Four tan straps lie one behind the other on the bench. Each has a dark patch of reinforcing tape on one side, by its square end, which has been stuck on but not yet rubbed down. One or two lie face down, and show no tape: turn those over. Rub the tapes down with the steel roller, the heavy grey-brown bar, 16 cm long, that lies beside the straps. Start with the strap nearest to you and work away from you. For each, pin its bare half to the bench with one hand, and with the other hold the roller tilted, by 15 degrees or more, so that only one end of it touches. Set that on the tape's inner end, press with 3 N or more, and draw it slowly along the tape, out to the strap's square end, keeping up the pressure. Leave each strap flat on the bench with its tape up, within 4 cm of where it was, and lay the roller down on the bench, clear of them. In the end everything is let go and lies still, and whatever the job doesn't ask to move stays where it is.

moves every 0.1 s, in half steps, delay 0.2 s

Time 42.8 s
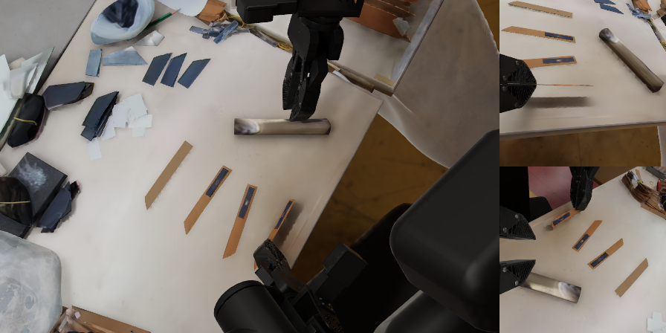C578 R517776333483577439468554578026e597681366 L507794283479577560574553459001e457713210

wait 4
L500504500
L500508500
L501508499
L503508497
L503510497
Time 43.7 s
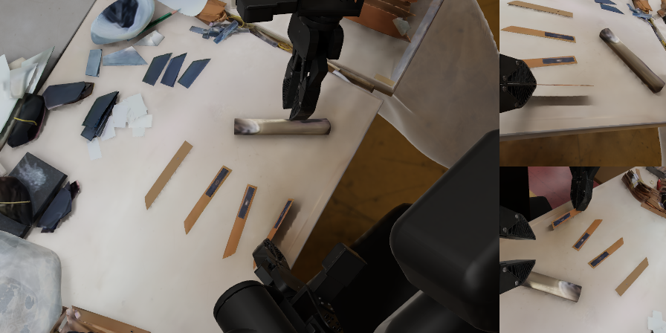C578 R517776333484578439468554578026e597682366 L507795283479577560574553459001e458714210

L503508497
L501508499
L503506500
L501508499
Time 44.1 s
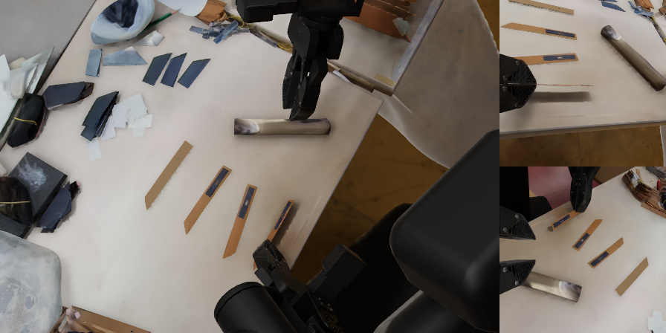C578 R517776333484578439468554578026e597682366 L507797283479577560574553459001e458714210

L501508499
L500500500
L500500500500500500499
hold
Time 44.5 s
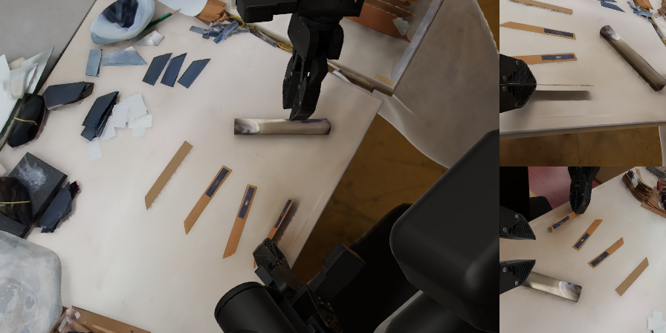C578 R517776333484578439468554578026e597682366 L507797284479577561574553459001e458714210

hold
L501500499500500500514
L503500497500500500508
L504500496500500500512
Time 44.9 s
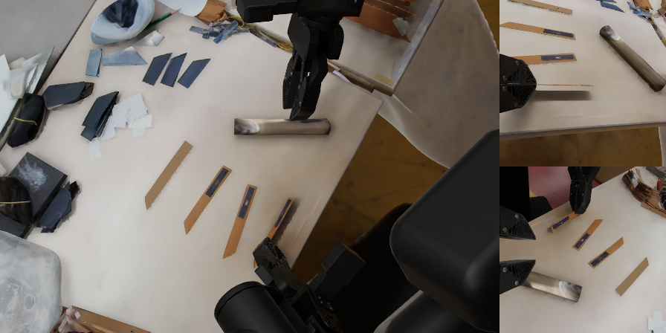C578 R517776333484578439468554578026e597682366 L507797284479576561574553459003e458714210

L507500493499500499508
L511498491499500499507
L513496490
L511490491
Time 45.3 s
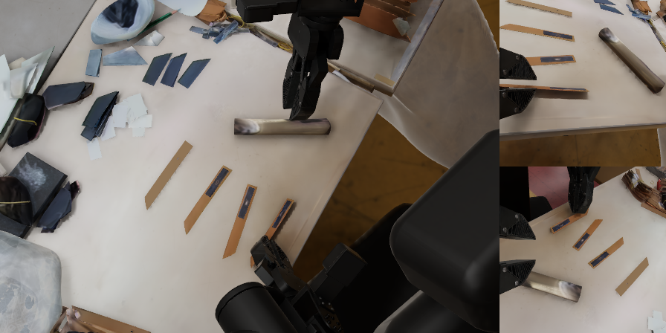C578 R517776333484578439468554578026e597682366 L507796284478576561574554460014e458714210

L511482494
L493468507
L476456519
L471464525
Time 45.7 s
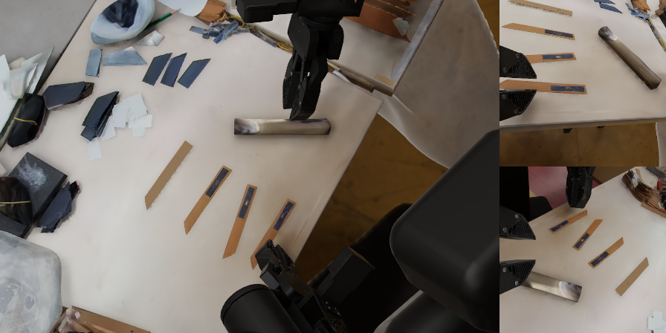C578 R517776333484578439468554578026e597682366 L509793282479577560575552459015e458714210

L479482519
L485492510
L486492509
L489494509
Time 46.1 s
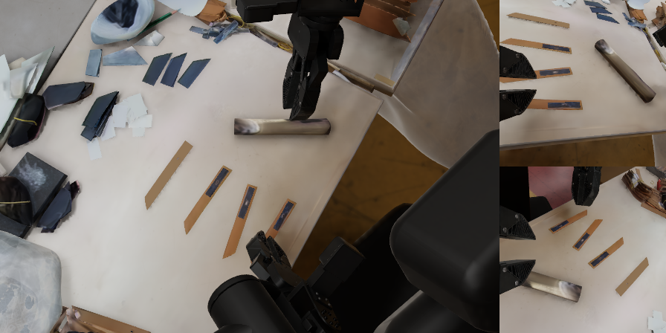C578 R517776333484578439468554578026e597682366 L505789286479577561574553459015e456711210

L490494507
L490494507
L489494509
L492496506
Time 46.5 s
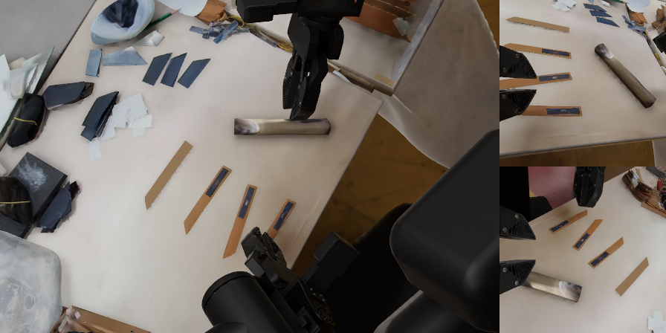C578 R517776333484578439468554578026e597682366 L503788287479576561574553459015e455710210

L494496503
hold
hold
hold
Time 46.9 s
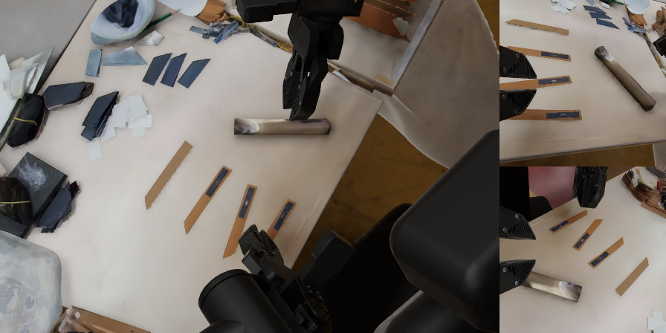C578 R517776333484578439468554578026e597682366 L503787287479576561574553460015e454709210

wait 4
L490500504496500499506
L482502510490500496506
L457500528483498495510
L440500536477498492507
L429494551477496492510
L429494548476496493507
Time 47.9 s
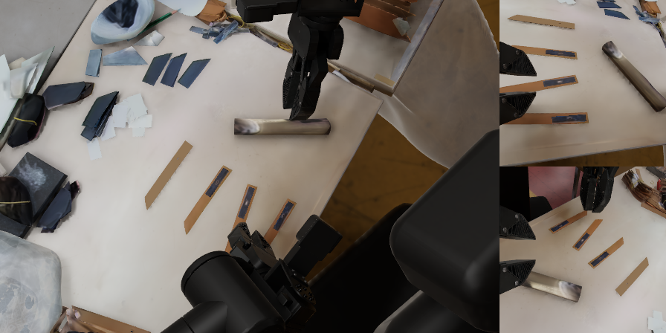C578 R517776333484578439468554578026e597682366 L496789290484585549577542453024e452705214

L448494539484498496505
L448498536484498496507
L445508534476498491505
L448502536483496495500
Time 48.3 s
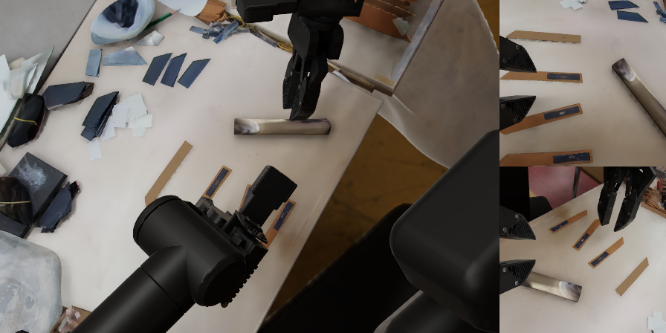C578 R517776333484578439468554578026e597682366 L486789296489593534580529447032e449699223

L447504535484496496506
L451514531477498492506
L448510531482498496500
L459508525486498497500
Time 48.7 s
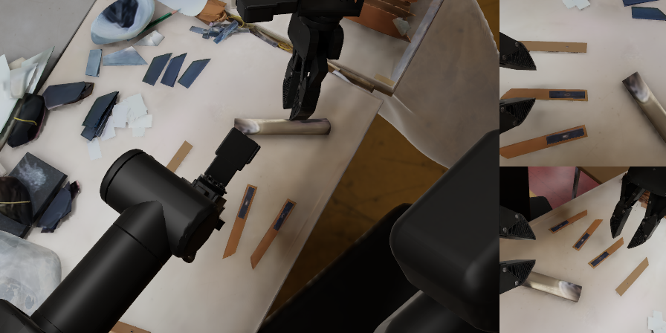C578 R517776333484578439468554578026e597682366 L477791301494598521582517446037e448694231

L468510519487498496500e502468544
L472508517489500497500e502470541
L472506512490500499500
L482506510493500499500
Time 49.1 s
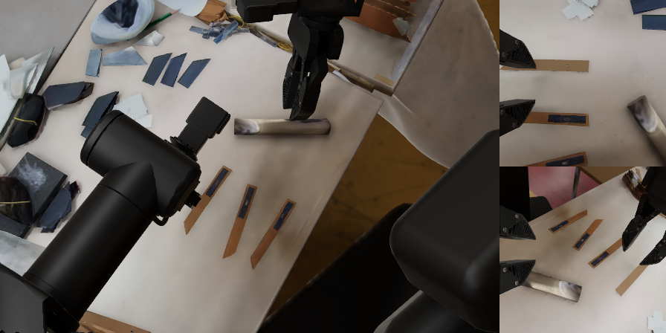C578 R517776333484578439468554578026e597682366 L469793306498600508584507445040e448689240

L487504507496500499500
L490504507496500499500
L489504506
L490504507496500499500
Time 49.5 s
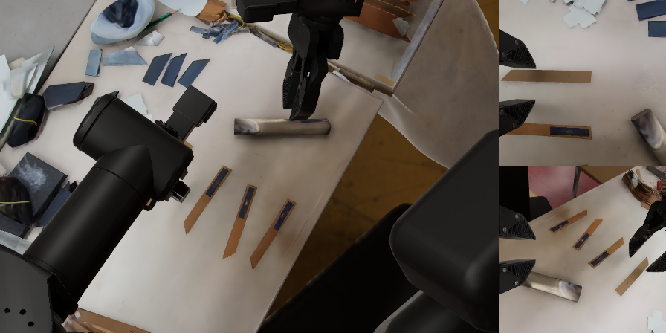C578 R517776333484578439468554578026e597682366 L466794308499600504584503446040e449687245

L492504506e505486521
L492502509497500500500
L490502504
L496502501
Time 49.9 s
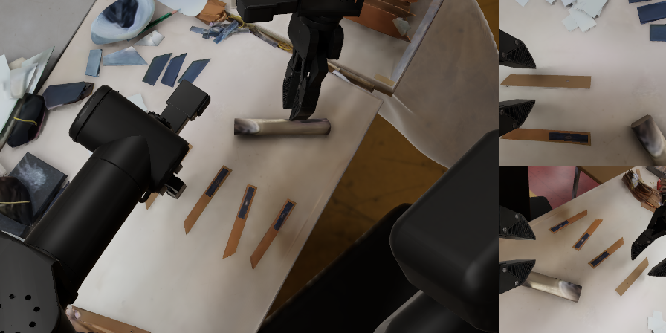C578 R517776333484578439468554578026e597682366 L464794309500600502584501446040e450685247

hold
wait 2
L500506500
L500510503
L500510500
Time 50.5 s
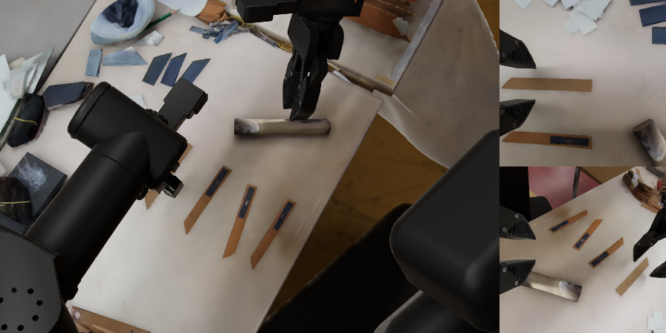C578 R517776333484578439468554578026e597682366 L464794309500600502584501446040e450685248

L504510499
L503512500499498499500
L503514500
L503510500
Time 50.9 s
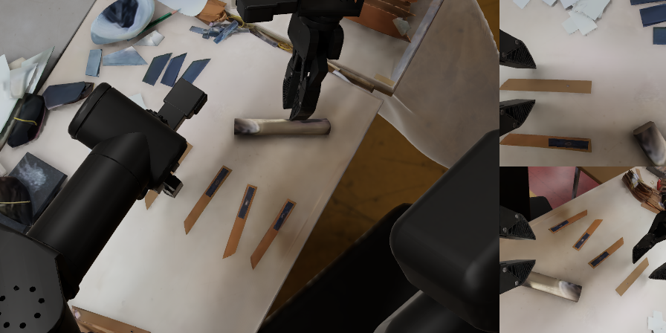C578 R517776333484578439468554578026e597682366 L463796309500600501584501446040e450685249

L503510500
L503512500
L503514497
L501510499
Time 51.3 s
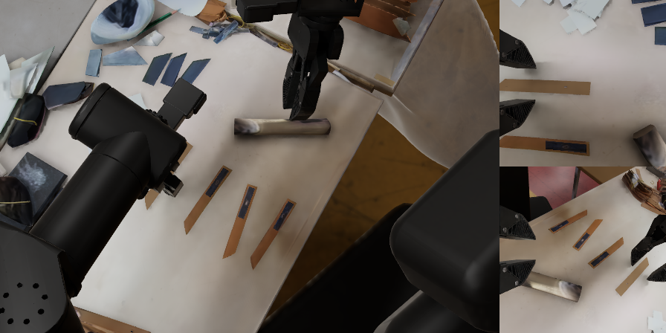C578 R517776333484578439468554578026e597682366 L464798310500600501585501447040e451686249

L501508499
L503508500
L504510499
L504510499
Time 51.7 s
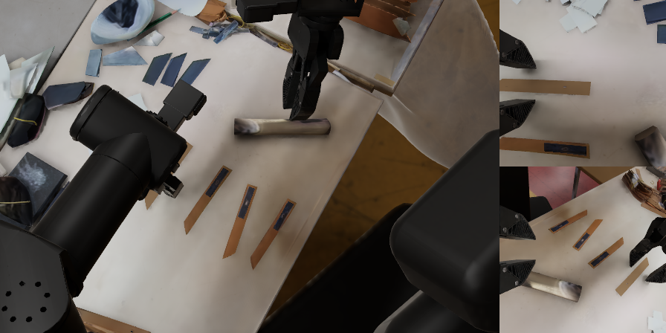C578 R517776333484578439468554578026e597682366 L463799310500600501585501447040e451687249

L501510499
L501510499
L501510499
L500500500
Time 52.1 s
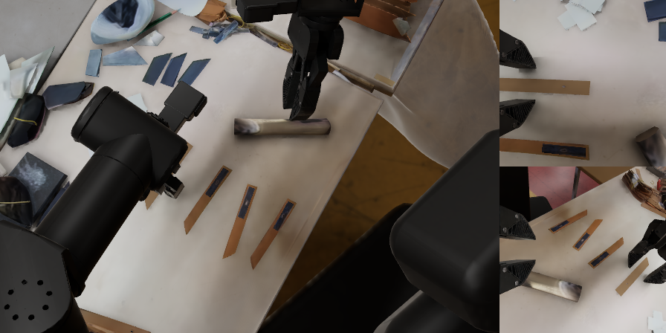C578 R517776333484578439468554578026e597682366 L464800310500600501585500447041e451688249

hold
hold
hold
L500502500500500500469
L500502500500500500469
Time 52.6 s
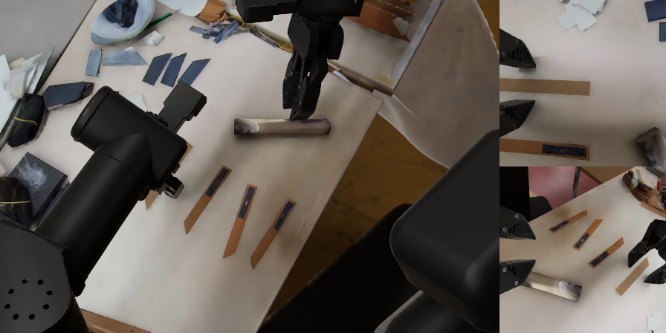C578 R517776333484578439468554578026e597682366 L463800310500600501585500447041e451688250

L499504501500500500476
L499506499500500500490
L497502497500500500495
L497502497500500500495
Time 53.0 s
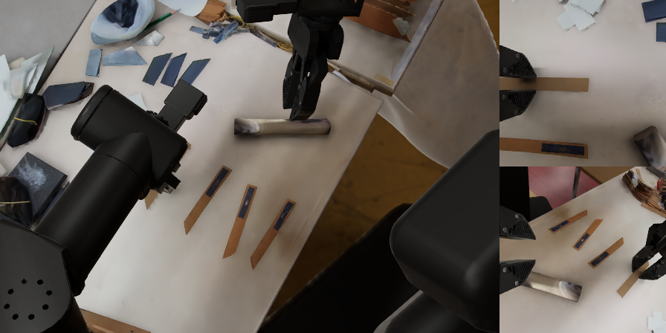C578 R517776333484578439468554578026e597682366 L464800310501600501585500447016e451687250

L497502497499500501495
L497502497499498501505
L499502496
hold
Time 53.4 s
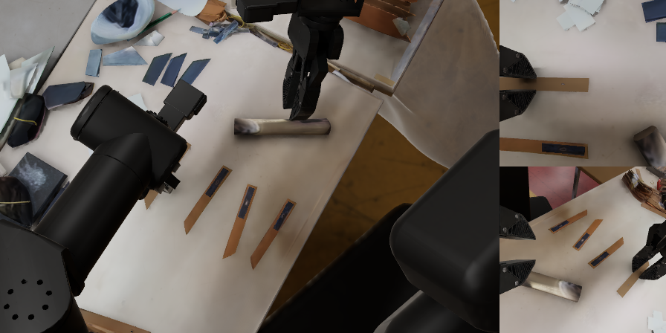C578 R517776333484578439468554578026e597682366 L464800310500600501585500447016e451687250

hold
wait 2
L501496499
L500490500
L501484504506504503500
